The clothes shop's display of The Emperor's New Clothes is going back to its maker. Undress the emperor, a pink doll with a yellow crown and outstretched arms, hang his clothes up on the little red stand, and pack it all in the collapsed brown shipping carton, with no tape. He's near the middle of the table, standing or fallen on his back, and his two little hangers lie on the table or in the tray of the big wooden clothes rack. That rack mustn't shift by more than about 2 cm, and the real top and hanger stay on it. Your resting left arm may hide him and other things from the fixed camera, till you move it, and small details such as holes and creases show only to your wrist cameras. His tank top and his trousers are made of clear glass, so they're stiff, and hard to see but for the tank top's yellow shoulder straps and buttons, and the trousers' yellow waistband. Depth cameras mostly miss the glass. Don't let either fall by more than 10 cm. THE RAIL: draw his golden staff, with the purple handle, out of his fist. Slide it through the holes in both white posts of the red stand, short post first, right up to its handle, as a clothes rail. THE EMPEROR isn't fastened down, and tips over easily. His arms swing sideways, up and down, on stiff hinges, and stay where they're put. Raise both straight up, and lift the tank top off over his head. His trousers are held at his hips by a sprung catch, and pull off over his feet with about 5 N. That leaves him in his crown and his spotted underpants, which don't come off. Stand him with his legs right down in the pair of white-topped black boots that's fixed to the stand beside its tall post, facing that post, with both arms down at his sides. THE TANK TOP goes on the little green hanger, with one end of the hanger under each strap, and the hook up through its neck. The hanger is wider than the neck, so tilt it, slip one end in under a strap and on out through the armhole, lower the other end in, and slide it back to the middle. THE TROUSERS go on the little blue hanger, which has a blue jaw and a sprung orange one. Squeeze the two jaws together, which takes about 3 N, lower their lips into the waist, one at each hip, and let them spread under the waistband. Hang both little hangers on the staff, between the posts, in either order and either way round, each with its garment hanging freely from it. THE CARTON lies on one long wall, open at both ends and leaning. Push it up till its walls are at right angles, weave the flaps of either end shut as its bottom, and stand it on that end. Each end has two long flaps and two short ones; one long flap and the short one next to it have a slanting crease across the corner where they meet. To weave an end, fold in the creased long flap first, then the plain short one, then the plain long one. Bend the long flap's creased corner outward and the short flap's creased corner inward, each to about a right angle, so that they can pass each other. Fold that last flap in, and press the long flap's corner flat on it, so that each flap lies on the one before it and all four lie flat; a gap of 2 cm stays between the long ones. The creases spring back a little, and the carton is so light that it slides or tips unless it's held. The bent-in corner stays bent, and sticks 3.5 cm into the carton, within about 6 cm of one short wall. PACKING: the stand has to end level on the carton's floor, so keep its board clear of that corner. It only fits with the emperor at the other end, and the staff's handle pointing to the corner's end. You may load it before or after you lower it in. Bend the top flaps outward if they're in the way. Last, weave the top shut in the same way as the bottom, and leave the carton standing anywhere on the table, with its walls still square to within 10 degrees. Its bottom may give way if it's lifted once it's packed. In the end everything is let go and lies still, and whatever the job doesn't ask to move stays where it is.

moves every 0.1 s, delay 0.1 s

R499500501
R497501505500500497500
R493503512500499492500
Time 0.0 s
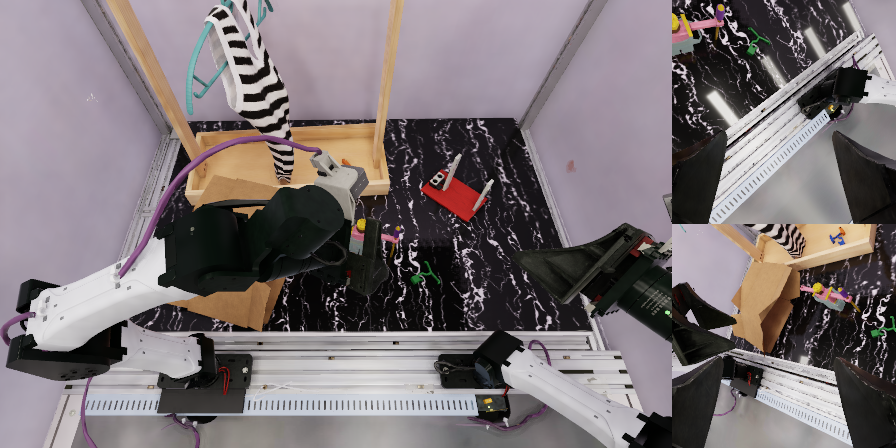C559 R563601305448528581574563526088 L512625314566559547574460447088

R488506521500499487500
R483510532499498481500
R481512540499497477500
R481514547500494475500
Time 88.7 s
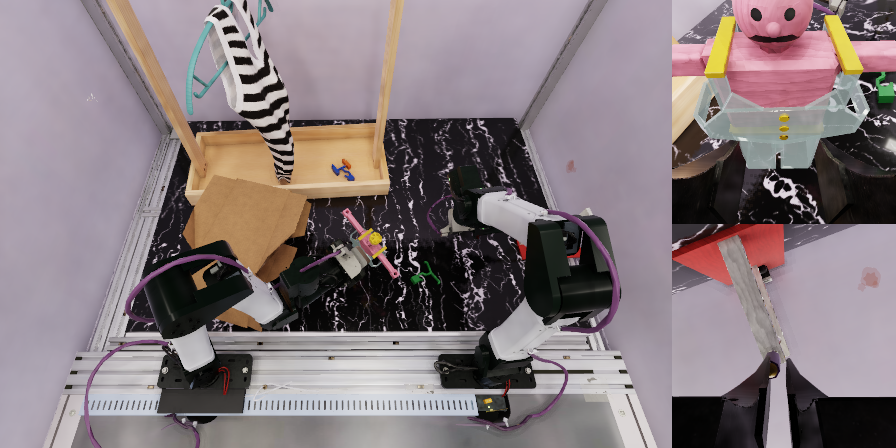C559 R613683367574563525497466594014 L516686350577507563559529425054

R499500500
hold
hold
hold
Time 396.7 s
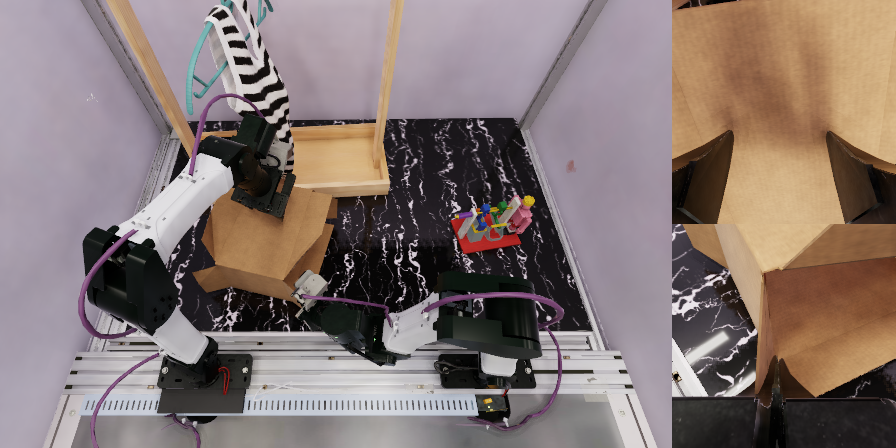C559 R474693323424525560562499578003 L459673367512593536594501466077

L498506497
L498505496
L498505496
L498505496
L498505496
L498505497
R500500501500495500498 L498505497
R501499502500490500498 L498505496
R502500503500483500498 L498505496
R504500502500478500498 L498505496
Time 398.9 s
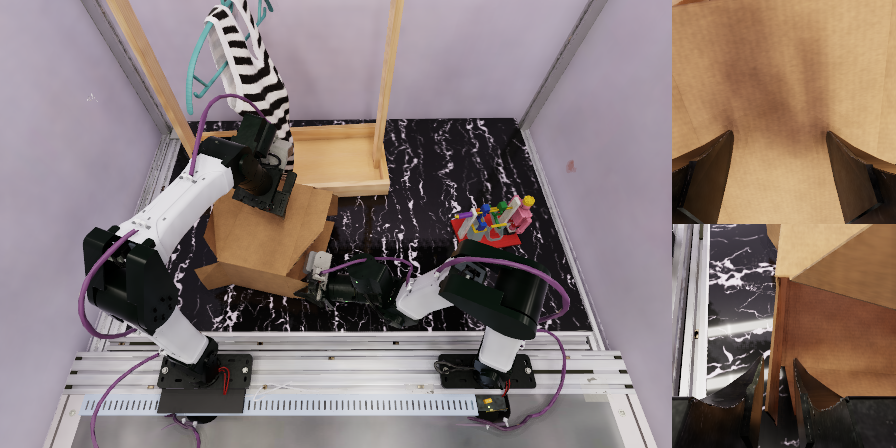C559 R475692326404524514515499599024 L460673369514592538594500466077

R500502499 L495505491496500502500
R507502497497499499500 L496505491496500502500
R513502495497499499500 L496505491496500502500
R522500493497499499500 L496505491496500502500
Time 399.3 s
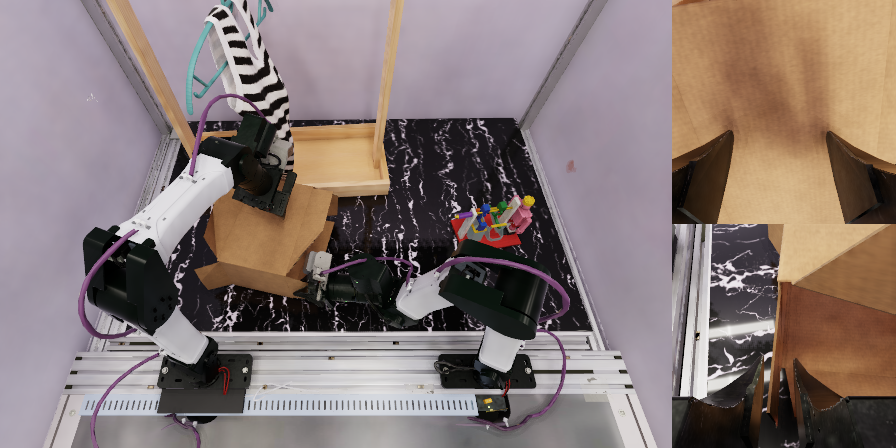C559 R475692326404523514514499599024 L460673369514592538594500466077

R529500491497499498500 L496505491496500502500
R530500490497499498500 L496505491496500502500
R522502492497499498500 L496505491496500502500
R519507491496499497500 L496505491496500502500
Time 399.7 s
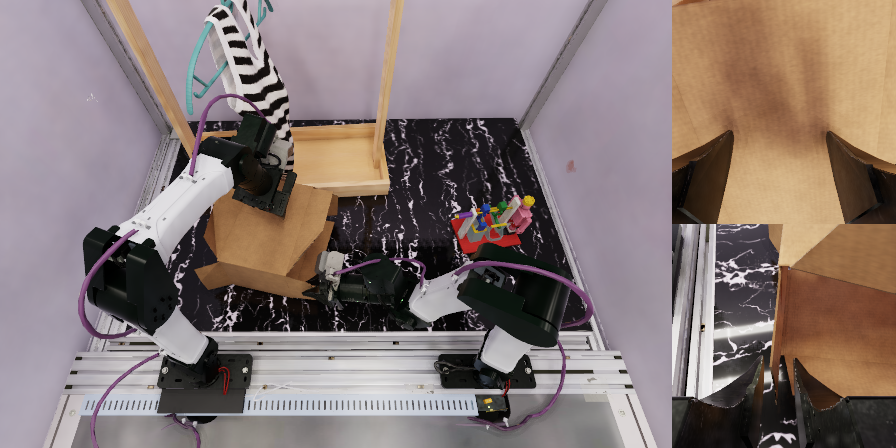C559 R481689325403521514514498599024 L460673369514592538594500466077

R518511491496499496500 L496505491496500502500
R520511491496499496500 L496505491496500502500
R519509492496500496500 L496505491496500502500
R518508493496500497500 L496505491496500502500
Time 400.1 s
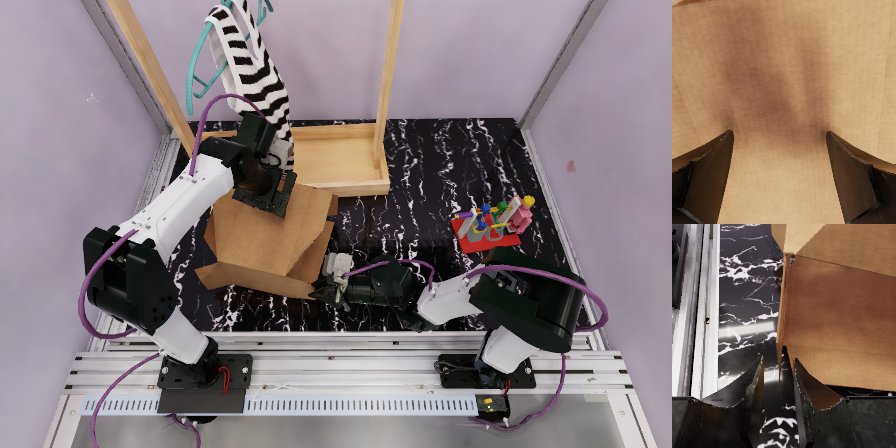C559 R484688324403521514514498599024 L460673369514592538594500466077

R515510493495499496500 L496505491496500502500
R516513493495499496500 L496505491496500502500
R516513493495499495500 L495505491496500502500
R515514492495499495500 L496505491496500502500
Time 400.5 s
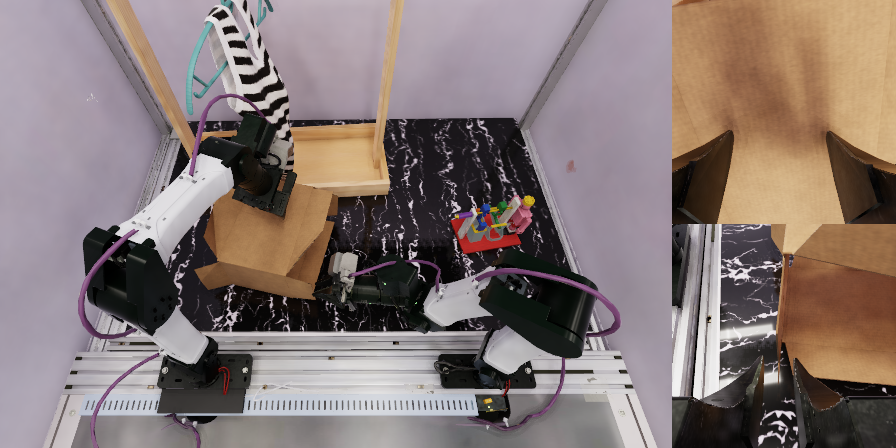C559 R487687323403520514514498599024 L460673369514592538594500466077

R512512493495500496500 L496505491496500502500
R510514493495500495500 L496505491496500502500
R510516494494500495500 L496505491496500502500
R509515494495500495500 L496505491496500502500
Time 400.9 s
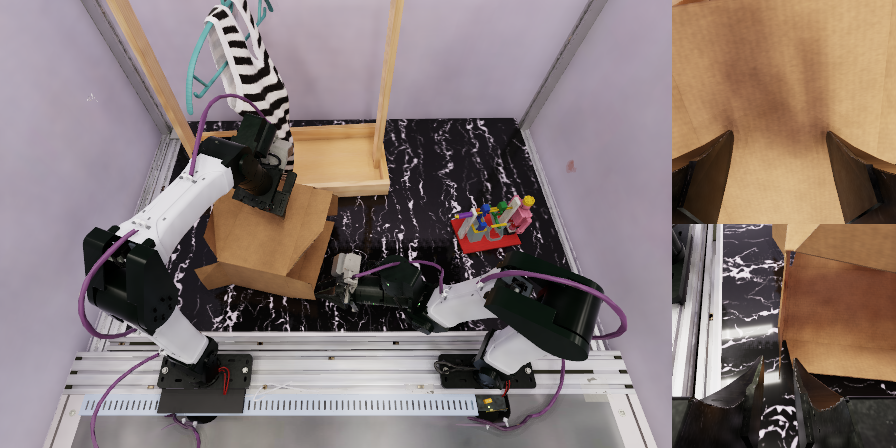C559 R488686323403520514514497599024 L460673369514592538594500466077

R509515494495500495500 L496505491496500502500
R509515494495500495500 L496505491496500502500
R509515494495500495500 L496505491496500502500
R509515494495500495500 L496505491496500502500
R508513495495500495500 L496505491496500502500
R505509496496500496500 L496505491496500502500
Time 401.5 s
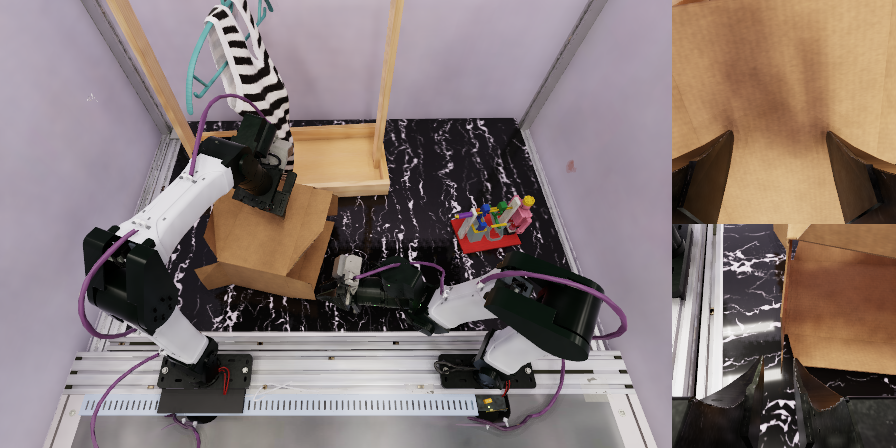C559 R489688322403522513513498599024 L460673369514592538594500466077

R503505498497500498500 L496505491496500502500
R502504498 L496505491496500502500
R502504499 L496505491496500502500
R502504499 L496505491496500502500
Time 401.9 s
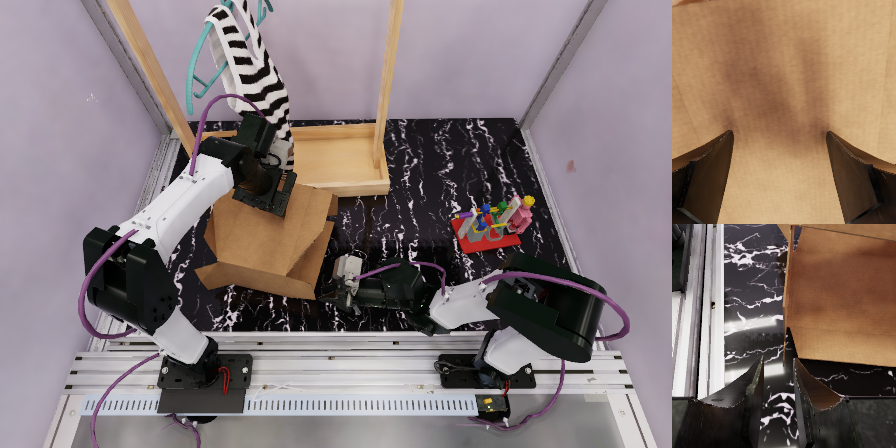C559 R490689322404524513513499599024 L460673369514592538594500466077

R501503499 L496505491496500502500
R501503499 L496505491496500502500
R501503499 L496505491496500502500
R501503499 L496505491496500502500
R501503499 L496505491496500502500
R501503499 L496505491496500502500
R501503499 L495505491496500502500
R501502500 L496505491496500502500
R501502500 L496505491496500502500
R500502500 L496505491496500502500
R500502499 L496505491496500502500
R500502499 L496505491496500502500
R500499498500499498500 L496505491496500502500
R500496497503499497500 L495505491496500502500
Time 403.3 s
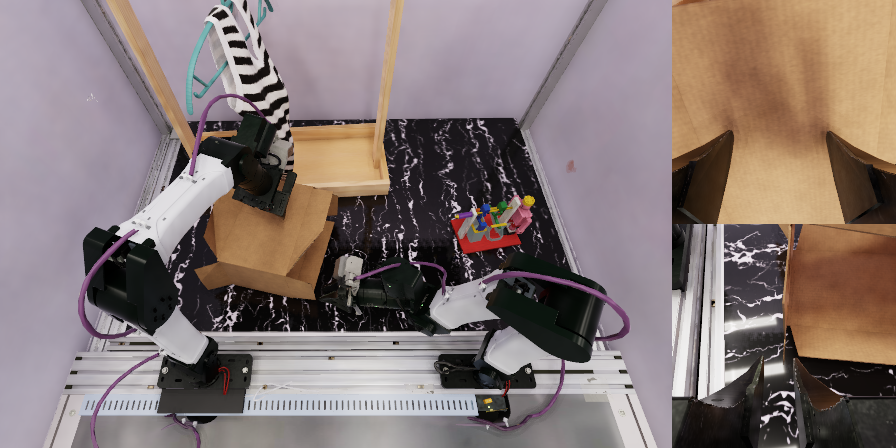C559 R490690322404524513513500599024 L460673369514592538594500466077

R500488496509497495489 L496505491496500502500
R498478495517495493489 L496505491496500502500
R496473495522494490486 L496505491496500502500
R494470495526493489494 L496505491496500502500
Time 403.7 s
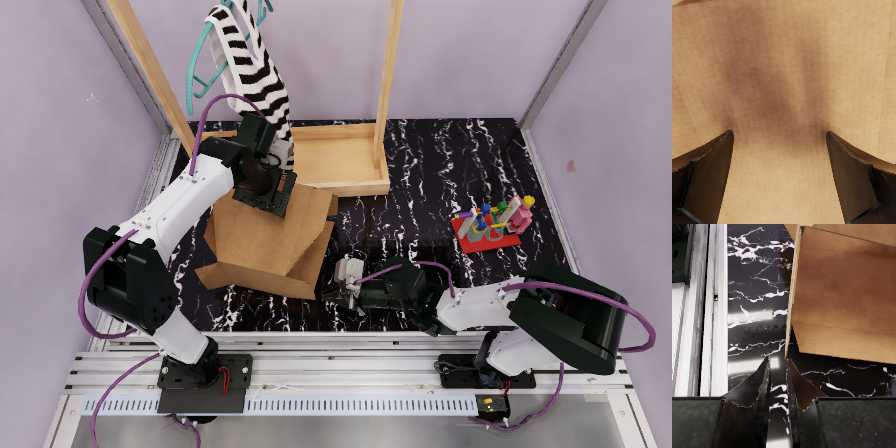C559 R492688320404527512511495599014 L460673369514592538594500466077

R496474497526494487495 L496505491496500502500
R500482498524495485500 L496505491496500502500
R501488499521496485496 L496505491496500502500
R501489500519497487500 L496505491496500502500
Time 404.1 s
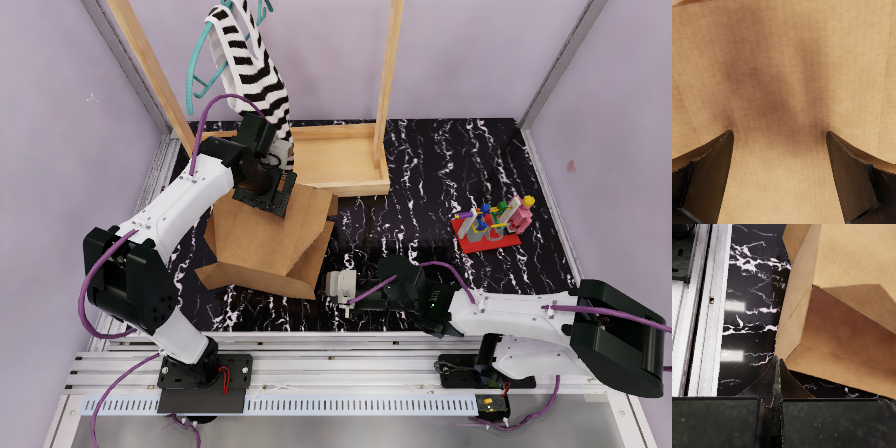C559 R490676317405531511502470595001 L460673369514592538594500466077

R500492501514498490500 L496505491496500502500
R500493501511499493500 L496505491496500502500
R498493502508500496500 L496505491496500502500
R497492502506500498500 L496505491496500502500
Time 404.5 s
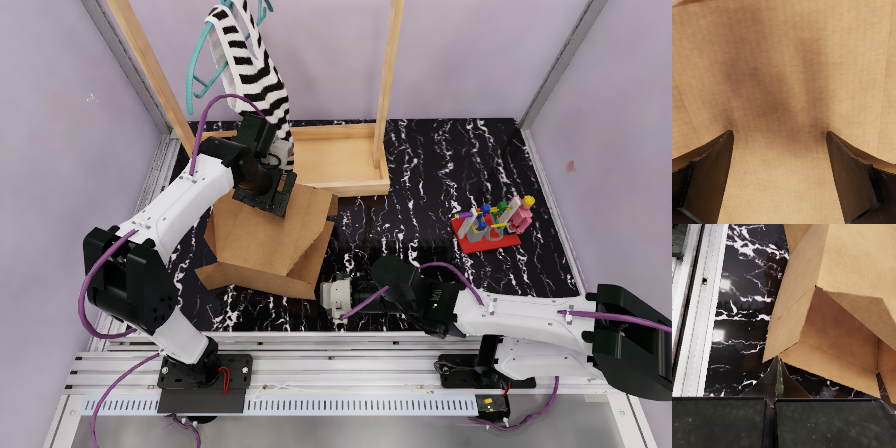C559 R491676317409538513496459591000 L460673369514592538594500466077

R495489502505500500500 L496505491496500502500
R494487502504500501500 L496505491496500502500
R494486502504500502500 L496505491496500502500
R493485502504500502500 L496505491496500502500
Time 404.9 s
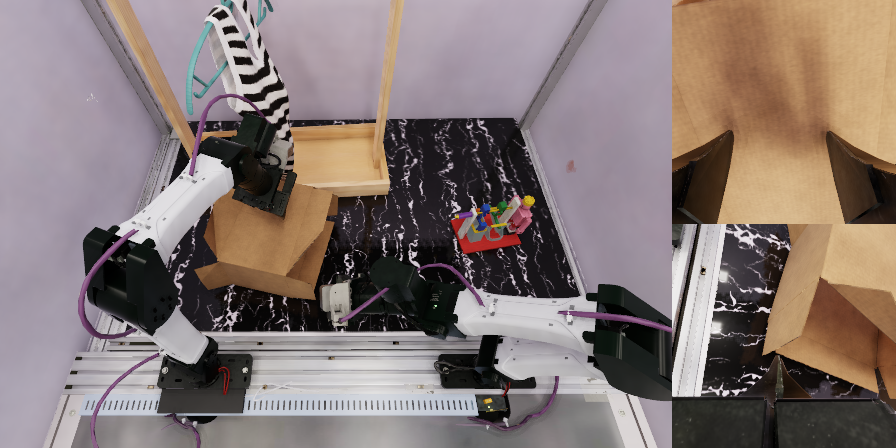C559 R492677317410541514495458591000 L460673369514592538594500466077

R493485502504500503500 L496505491496500502500
R493486502503500503500 L496505491496500502500
R493486501503499503500 L496505491496500502500
R493486501503499503500 L496505491496500502500
R493486502503500503500 L496505491496500502500
R493486502503500503500 L496505491496500502500
R493486502503500503500 L496505491496500502500
R493486502503500503500 L496505491496500502500
R493486502503500503500 L496505491496500502500
R493486502503500503500 L496505491496500502500
R493487502503500502500 L496505491496500502500
R495490501503500502500 L496505491496500502500
R498495500 L496505491496500502500
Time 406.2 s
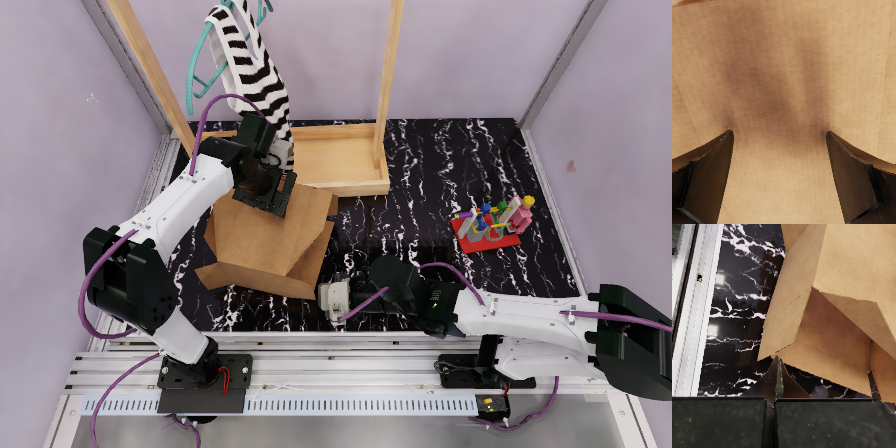C559 R490674317409539514495456590000 L460673369514592538594500466077

L496505491496500502500
L496505491496500502500
L496505491496500502500
R494503500 L496505491496500502500
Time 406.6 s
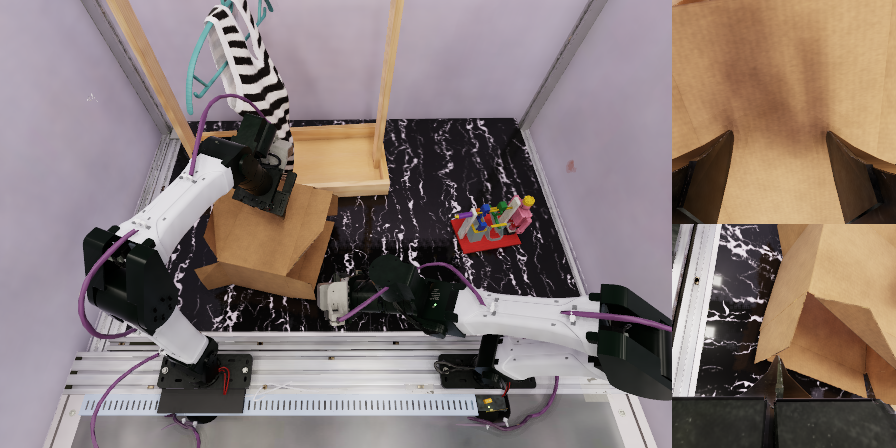C559 R490674318409538515496455589000 L460673369514592538594500466077

R489505500 L496505491496500502500
R484510501 L496505491496500502500
R481514504 L495505491496500502500
R480514506 L496505491496500502500
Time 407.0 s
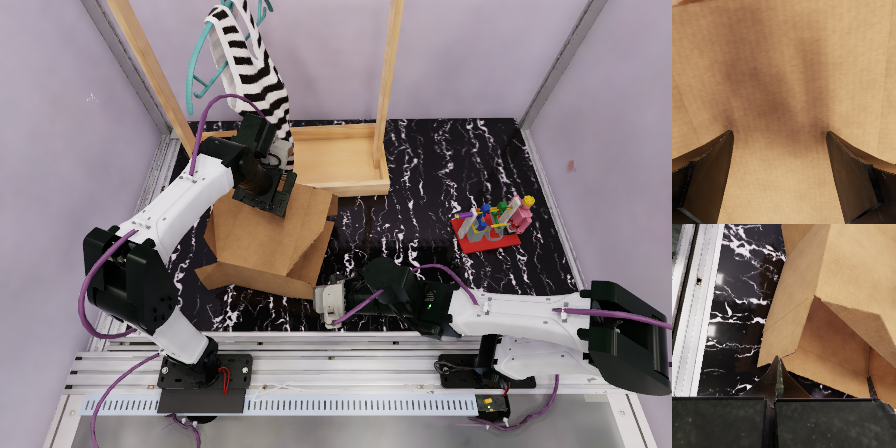C559 R488676317409539514494455589000 L460673369514592538594500466077

R479513507 L496505491496500502500
R481507506501500503500 L496505491496500502500
R484502505501500504500 L496505491496500502500
R489498504501500504500 L496505491496500502500
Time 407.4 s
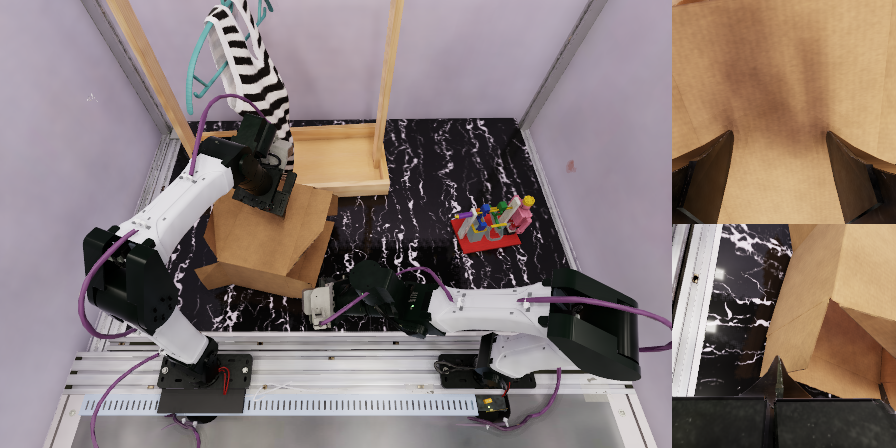C559 R484682318410541514494456589000 L460673369514592538594500466077

R491496503501500504500 L496505491496500502500
R494497506 L496505491496500502500
R497499510 L496505491496500502500
R499500514 L496505491496500502500
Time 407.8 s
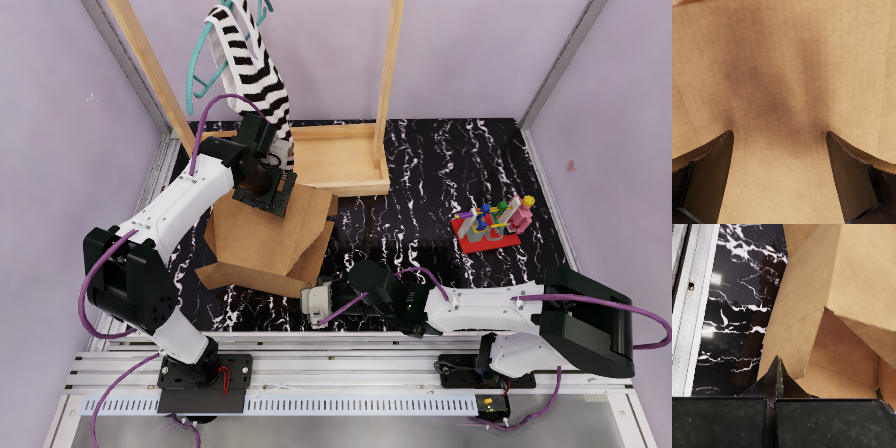C559 R482681319409539514495455589000 L460673369514592538594500466077

R500500518 L496505491496500502500
R500501519 L496505491496500502500
R499501518 L496505491496500502500
R497502517 L496505491496500502500
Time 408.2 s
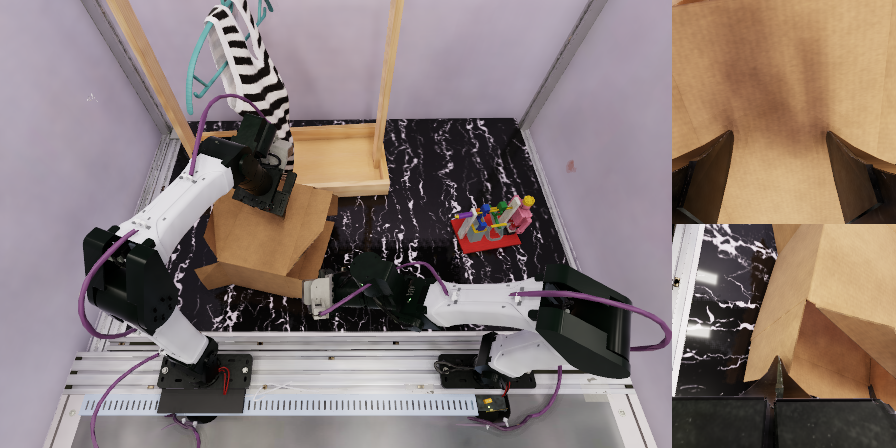C559 R483681323409538516496454589000 L460673369514592538594500466077

R497502518 L496505491496500502500
R495505517 L496505491496500502500
R493507516 L496505491496500502500
R491509514 L496505491496500502500
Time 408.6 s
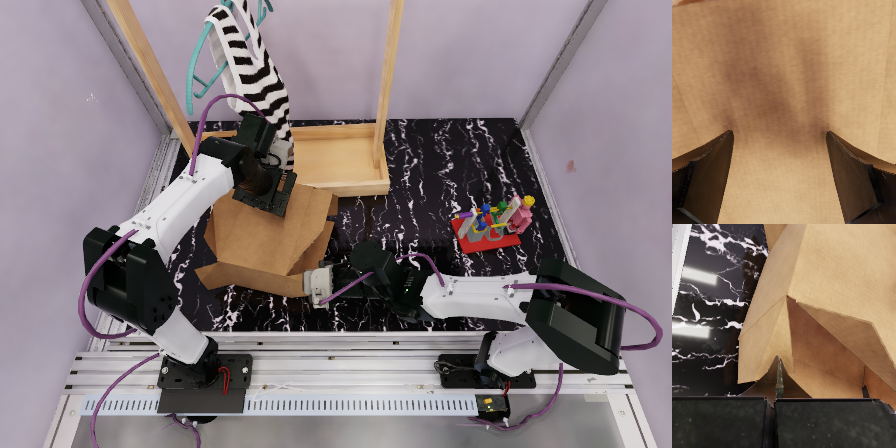C559 R482681328409538515496454589000 L460673369514592538594500466077

R490510512 L496505491496500502500
R490510509 L496505491496500502500
R491509507 L496505491496500502500
R494507506 L496505491496500502500
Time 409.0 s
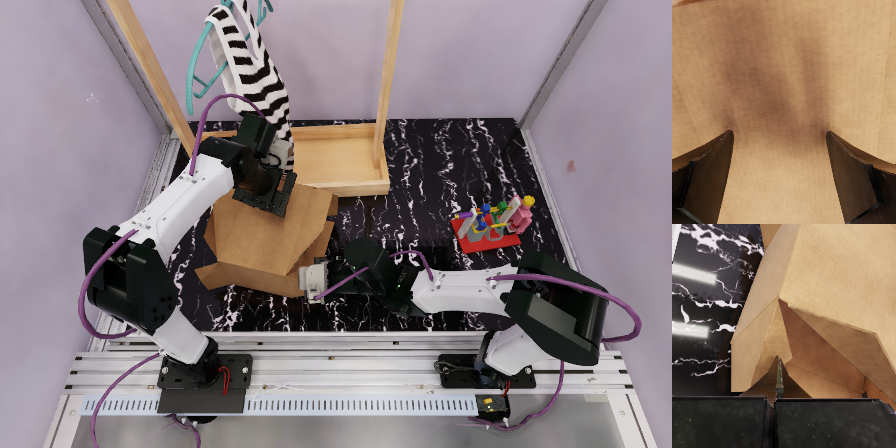C559 R480683330409539515495454589000 L460673369514592538594500466077

R496505504 L495505491496500502500
R502499504 L496505491496500502500
R508494504 L496505491496500502500
R515487505 L496505491496500502500
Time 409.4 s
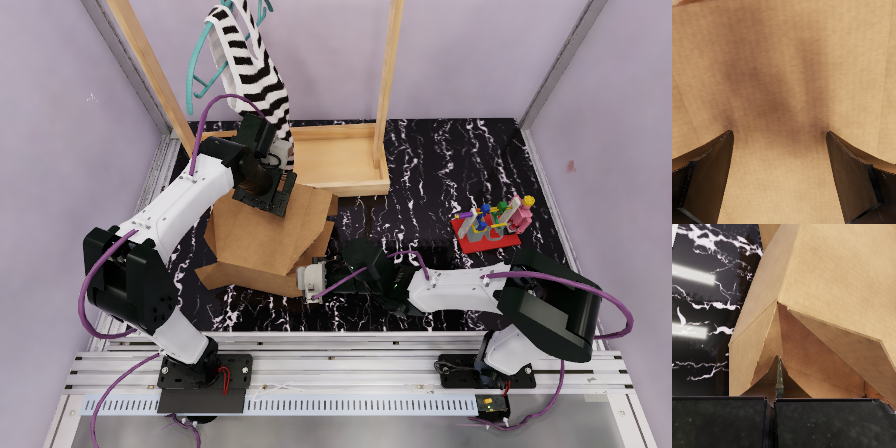C559 R479684331409538515496454589000 L460673369514592538594500466077

R521481505 L496505491496500502500
R520483502 L496505491496500502500
R517492499497498498500 L496505491496500502500
R512506496496498496500 L496505491496500502500
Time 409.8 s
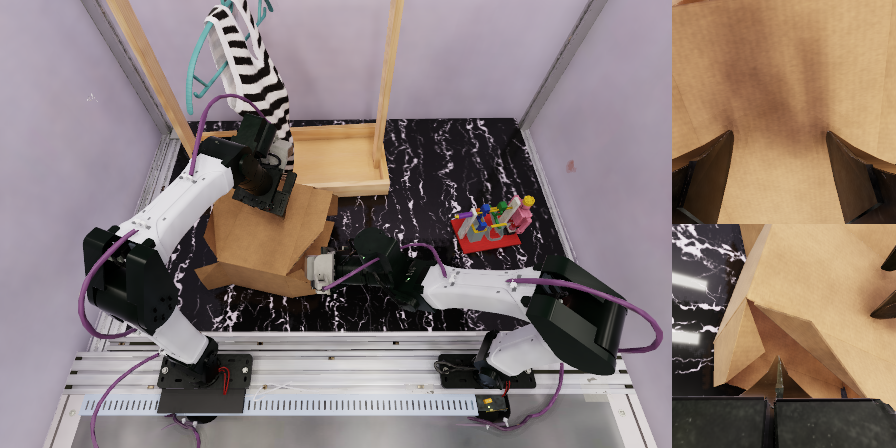C559 R483675333408534517499452588000 L460673369514592538594500466077

R509513496496498495500 L496505491496500502500
R507512498497499496500 L496505491496500502500
R506509498497499497500 L496505491496500502500
R505508499497499498500 L496505491496500502500
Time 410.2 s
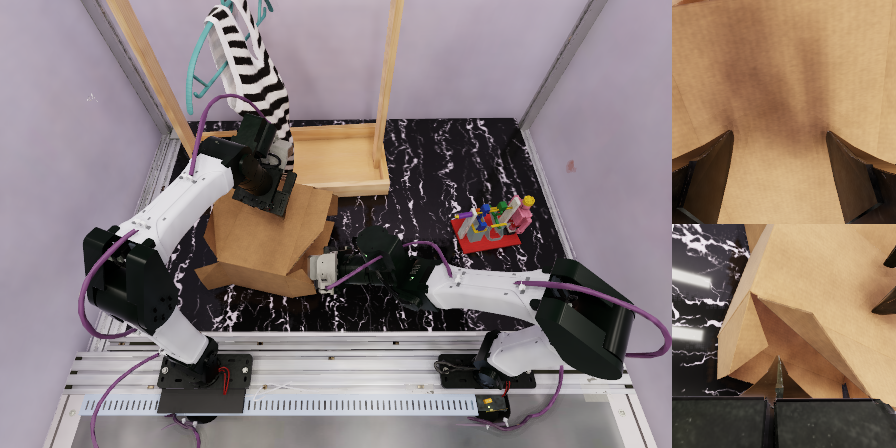C559 R484676333408536516497453588000 L460673369514592538594500466077

R505507499497499498500 L496505491496500502500
R504507499498499498500 L495505491496500502500
R504507499 L496505491496500502500
R504506499 L496505491496500502500
R504506499 L496505491496500502500
R504506499 L496505491496500502500
R504506499 L496505491496500502500
R504506500 L496505491496500502500
R504505500 L496505491496500502500
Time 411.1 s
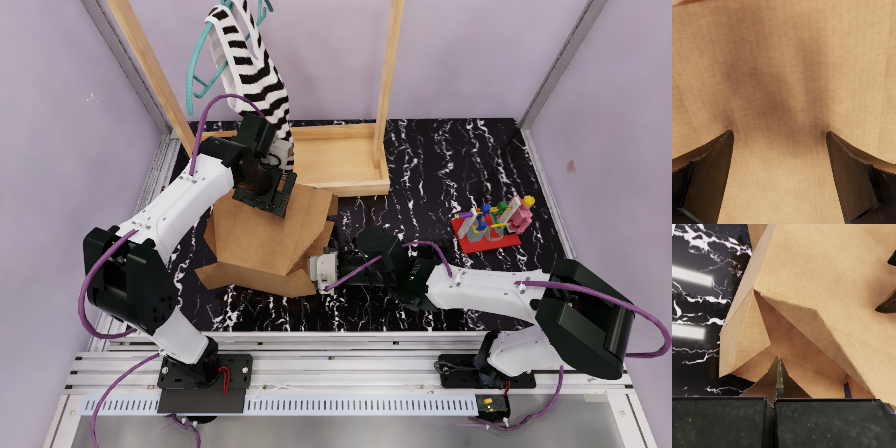C559 R485677332408537516496453588000 L460673369514592538594500466077

R504505500 L496505491496500502500
R503505500 L496505491496500502500
R503505500 L496505491496500502500
R503504500 L496505491496500502500
R503504500 L496505491496500502500
R503504500 L496505491496500502500
R503504500 L496505491496500502500
R503504500 L496505491496500502500
R503504499 L496505491496500502500
R502504499 L496505491496500502500
R501503498 L496505491496500502500
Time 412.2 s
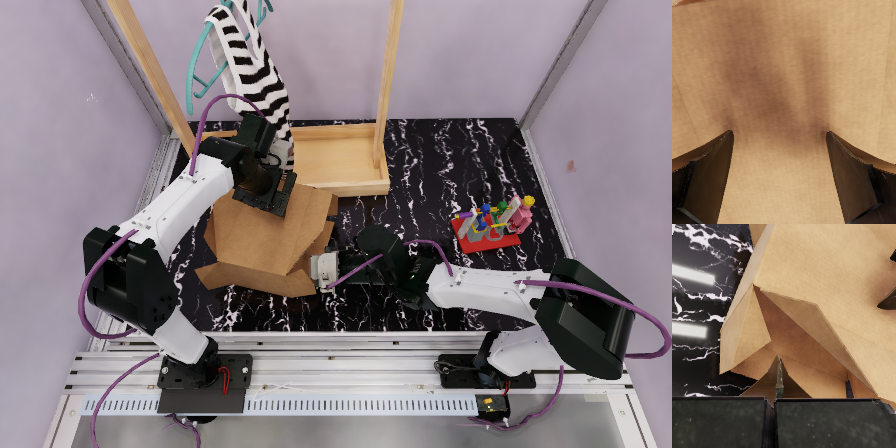C559 R485677333409538515496454589000 L460673369514592538594500466077

R501503499 L496505491496500502500
R501503499 L496505491496500502500
R502501499502499499500 L496505491496500502500
R502500498504498499500 L496505491496500502500
R504496497510496498500 L496505491496500502500
R505492496516493497500 L496505491496500502500
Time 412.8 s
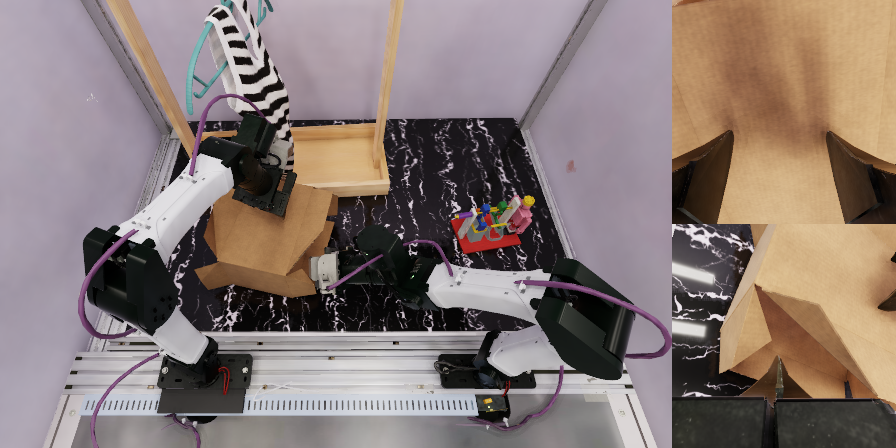C559 R485677333409538515494452588000 L460673369514592538594500466077

R506489494521491496500 L496505491496500502500
R507490494524491495500 L496505491496500502500
R507493492525490494500 L496505491496500502500
R508497491526490492500 L496505491496500502500
